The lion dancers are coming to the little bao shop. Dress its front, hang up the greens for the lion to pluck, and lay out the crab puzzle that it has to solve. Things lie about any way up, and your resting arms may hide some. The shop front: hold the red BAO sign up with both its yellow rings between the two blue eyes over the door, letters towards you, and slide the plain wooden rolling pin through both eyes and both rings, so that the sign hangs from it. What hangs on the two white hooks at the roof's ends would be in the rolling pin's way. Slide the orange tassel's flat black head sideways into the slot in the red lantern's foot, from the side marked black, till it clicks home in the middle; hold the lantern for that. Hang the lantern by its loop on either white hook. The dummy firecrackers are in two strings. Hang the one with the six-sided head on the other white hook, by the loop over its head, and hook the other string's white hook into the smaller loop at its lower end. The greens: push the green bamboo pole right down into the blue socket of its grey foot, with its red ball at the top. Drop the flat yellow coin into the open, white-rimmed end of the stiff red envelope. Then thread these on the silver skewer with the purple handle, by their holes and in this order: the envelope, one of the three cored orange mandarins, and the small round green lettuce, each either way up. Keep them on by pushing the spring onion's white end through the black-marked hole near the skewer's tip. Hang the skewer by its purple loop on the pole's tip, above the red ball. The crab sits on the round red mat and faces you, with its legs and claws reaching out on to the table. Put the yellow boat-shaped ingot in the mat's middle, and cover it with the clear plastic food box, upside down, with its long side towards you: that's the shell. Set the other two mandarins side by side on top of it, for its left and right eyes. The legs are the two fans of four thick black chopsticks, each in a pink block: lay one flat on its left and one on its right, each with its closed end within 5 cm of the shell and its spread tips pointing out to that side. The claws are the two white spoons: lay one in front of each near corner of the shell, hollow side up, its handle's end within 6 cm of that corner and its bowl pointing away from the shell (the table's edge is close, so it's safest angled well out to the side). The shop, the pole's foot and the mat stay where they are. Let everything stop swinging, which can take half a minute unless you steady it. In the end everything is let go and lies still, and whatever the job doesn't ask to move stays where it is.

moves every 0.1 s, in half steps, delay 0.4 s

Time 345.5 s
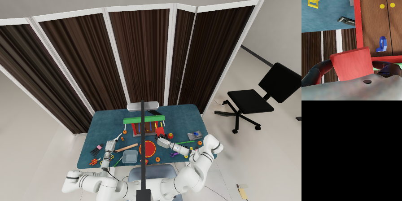C547 R511744371496542591400495498069e591685324 L406778360535590525494476597079e375699283

R434500491502490494490 L505456490503518512500
R421498486502488494490 L505446490505520514500
R445498490500492496490 L503464492505514510500
R445504488498492498490 L507468492505514510500
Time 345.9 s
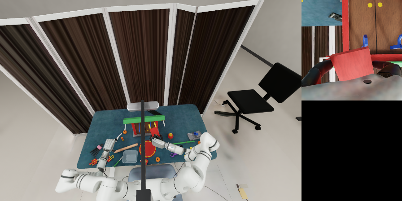C547 R500742370492540592400498493069e587685327 L406769359531592524506473596079e373691282

R437510489498490496490 L511462491505518512500
R423510486498488494490 L513454491505520514500
R447508490500492496490 L509468493503514510500
R449514488498492498490 L511472493503514510500
